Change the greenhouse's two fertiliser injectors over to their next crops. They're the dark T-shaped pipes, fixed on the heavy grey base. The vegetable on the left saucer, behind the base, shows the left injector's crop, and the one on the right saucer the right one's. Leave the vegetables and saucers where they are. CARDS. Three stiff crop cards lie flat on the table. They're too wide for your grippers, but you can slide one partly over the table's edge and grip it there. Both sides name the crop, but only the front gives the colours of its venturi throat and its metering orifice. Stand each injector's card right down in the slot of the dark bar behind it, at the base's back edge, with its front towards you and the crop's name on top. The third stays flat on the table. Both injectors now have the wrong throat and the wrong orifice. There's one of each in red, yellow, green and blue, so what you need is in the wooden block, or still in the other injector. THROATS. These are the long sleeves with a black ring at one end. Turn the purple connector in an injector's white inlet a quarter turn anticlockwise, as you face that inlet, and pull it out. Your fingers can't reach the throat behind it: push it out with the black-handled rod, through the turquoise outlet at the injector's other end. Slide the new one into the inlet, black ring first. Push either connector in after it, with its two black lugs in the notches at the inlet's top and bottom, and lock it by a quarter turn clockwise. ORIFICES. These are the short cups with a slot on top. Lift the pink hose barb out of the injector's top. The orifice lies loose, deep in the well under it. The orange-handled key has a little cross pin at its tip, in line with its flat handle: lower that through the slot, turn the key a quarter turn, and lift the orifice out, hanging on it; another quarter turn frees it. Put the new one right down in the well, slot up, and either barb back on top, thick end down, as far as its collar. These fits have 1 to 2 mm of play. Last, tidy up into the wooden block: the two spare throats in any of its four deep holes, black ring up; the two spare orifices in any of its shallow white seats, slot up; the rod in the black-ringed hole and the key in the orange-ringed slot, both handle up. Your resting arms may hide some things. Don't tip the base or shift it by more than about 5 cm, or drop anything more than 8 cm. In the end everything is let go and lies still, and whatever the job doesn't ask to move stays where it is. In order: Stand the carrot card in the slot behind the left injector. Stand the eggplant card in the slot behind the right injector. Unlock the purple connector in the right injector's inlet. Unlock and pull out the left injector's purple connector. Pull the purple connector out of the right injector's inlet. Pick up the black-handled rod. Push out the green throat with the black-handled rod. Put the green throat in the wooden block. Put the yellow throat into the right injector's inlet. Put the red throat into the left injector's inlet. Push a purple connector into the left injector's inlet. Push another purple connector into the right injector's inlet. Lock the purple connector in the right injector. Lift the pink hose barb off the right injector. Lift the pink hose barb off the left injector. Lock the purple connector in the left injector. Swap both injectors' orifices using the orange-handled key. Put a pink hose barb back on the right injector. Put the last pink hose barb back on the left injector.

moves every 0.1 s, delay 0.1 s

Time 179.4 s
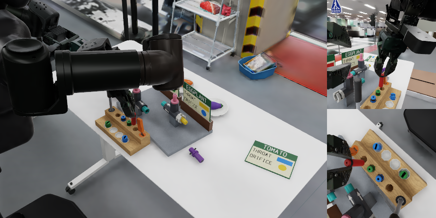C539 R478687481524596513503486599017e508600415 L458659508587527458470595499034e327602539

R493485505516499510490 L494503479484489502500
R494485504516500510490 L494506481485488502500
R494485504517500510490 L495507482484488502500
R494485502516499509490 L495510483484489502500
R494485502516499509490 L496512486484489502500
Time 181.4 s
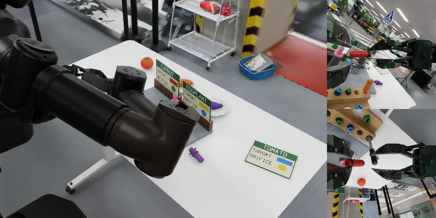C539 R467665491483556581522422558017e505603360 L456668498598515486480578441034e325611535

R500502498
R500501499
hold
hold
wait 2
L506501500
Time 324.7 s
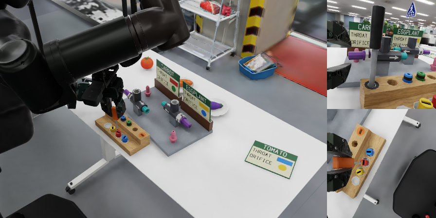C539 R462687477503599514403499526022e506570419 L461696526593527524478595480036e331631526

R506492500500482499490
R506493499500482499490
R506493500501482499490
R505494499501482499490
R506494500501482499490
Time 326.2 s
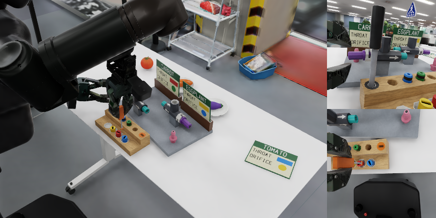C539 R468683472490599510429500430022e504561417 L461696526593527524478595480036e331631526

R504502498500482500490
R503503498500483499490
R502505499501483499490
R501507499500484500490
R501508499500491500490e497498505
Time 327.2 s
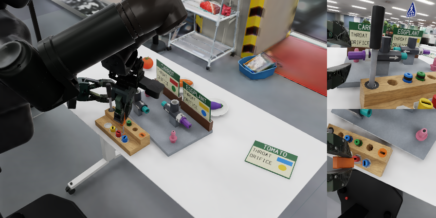C539 R468689471487599506459500409022e504561418 L461696526593527524478595480036e331631526

hold
hold
hold
R501502501
R502505500500499499490
R501507500
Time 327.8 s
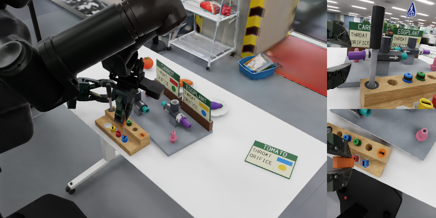C539 R469690471487599506460500408022e504562419 L461696526593527524478595480036e331631526

R500507500
R500507500
R500507501
R500507501
R501504501
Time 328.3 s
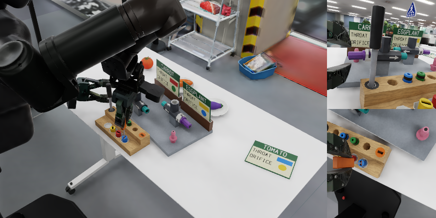C539 R469693471487599505461500408022e504564421 L461696526593527524478595480036e331631526

R501502500
hold
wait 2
R500500500500504500490
R500500501500508500490
R500500500500512500490
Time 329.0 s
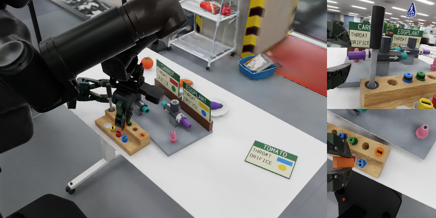C539 R469694471488599506457500410022e504565421 L461696526593527524478595480036e331631526

R500500500500516500490
R500500500500518500490
R500500500500518500490
R500500500500518500490
R500500500500518501490
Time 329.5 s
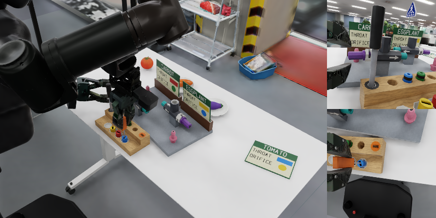C539 R469694471491599510430501429022e506568420 L461696526593527524478595480036e331631526

R500500500500518501490
R500500500500518500490e501502499
R500500500500518500490e500501500
R500500500500518500490
R500500500499515501490
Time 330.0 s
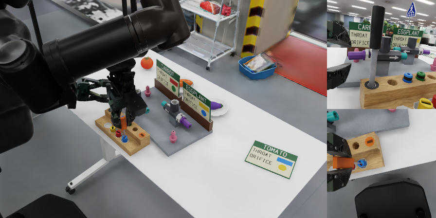C539 R469694471495599513410501456022e507570418 L461696526593527524478595480036e331631526

R500500499499512501490
R500497499500507500490
R499495499500504500490
R499491500
R500487502
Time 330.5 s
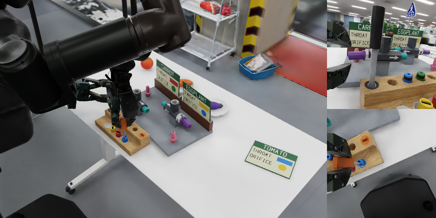C539 R469693470496599512405500468022e507571417 L461696526593527524478595480036e331631526

R500491502
R500496501
hold
hold
hold
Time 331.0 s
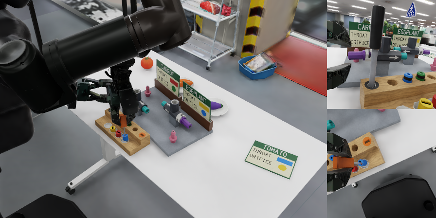C539 R469691471496599513405500468022e507568416 L461696526593527524478595480036e331631526

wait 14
R500490500500499500490
R499480499
R501469499501496500490
R503463497501493500490
R508459501501491499490
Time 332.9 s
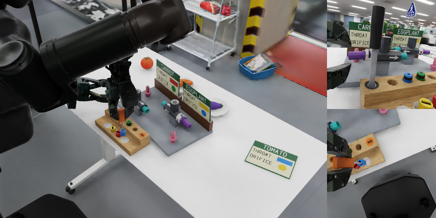C539 R468681469494599512407499463022e506563413 L461696526593527524478595480036e331631526

R510458503501490499490
R521464511502490499490
R531472517502489499490
R535482521502491499490
R533489521501492499490e497494500
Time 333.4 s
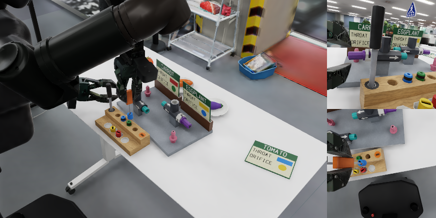C539 R477664472492599511416499446022e505554406 L461696526593527524478595480036e331631526

R525494515500494499490e497494502
R526497515501495498490
R529498518501494499490
R526500515500495499490
R525501515500495500490
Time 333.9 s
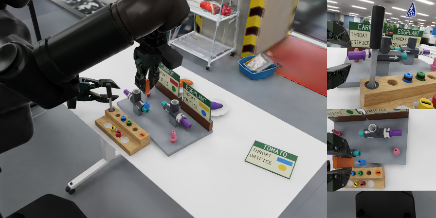C539 R491661481491599511423500436022e504553407 L461696526593527524478595480036e331631526

R528501517500493500490
R526502514500495499490
R524502514499495499490
R525502516499494500490e497502514
R525502515500495499490
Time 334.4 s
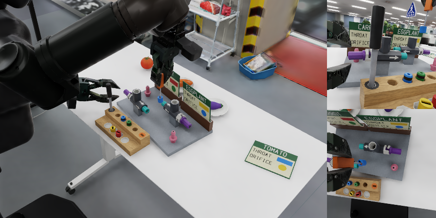C539 R503660490489599510431500428022e504555411 L461696526593527524478595480036e331631526

R522502510500496499490
R517502508
R514503507500498500490
R510503506
R507503503500499499490
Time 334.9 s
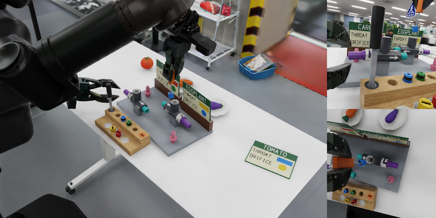C539 R512660495489599510435500424022e503557415 L461696526593527524478595480036e331631526

R505505501
R504507500
R504509500499499500490
R504509501
R504508500
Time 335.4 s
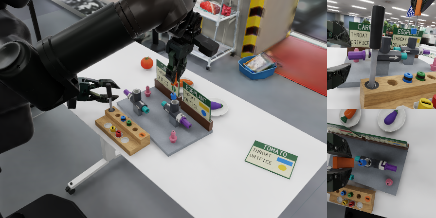C539 R514663496489599509436500423022e504558416 L461696526593527524478595480036e331631526

R503506499
R502503499
R502502500
R502502500
R501502500
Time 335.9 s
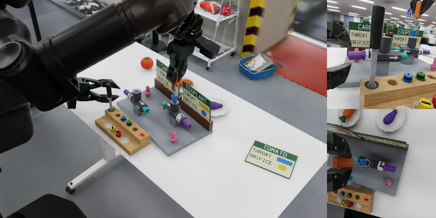C539 R515664496489599509436500423022e504560417 L461696526593527524478595480036e331631526

hold
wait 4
R501502499
R502505499500499499490
R502507499
R500507499
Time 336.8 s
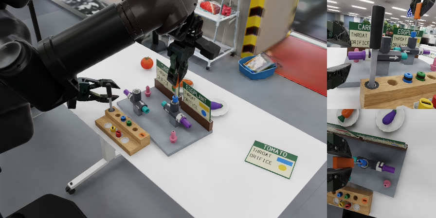C539 R515666495490599509437500422022e504560417 L461696526593527524478595480036e331631526

R500507500
R500506500
R500504500
hold
hold
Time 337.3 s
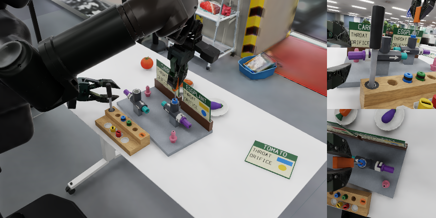C539 R515668495490599509437500422022e504562418 L461696526593527524478595480036e331631526

hold
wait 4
R500506500
R500513500
R499516499
R500515500
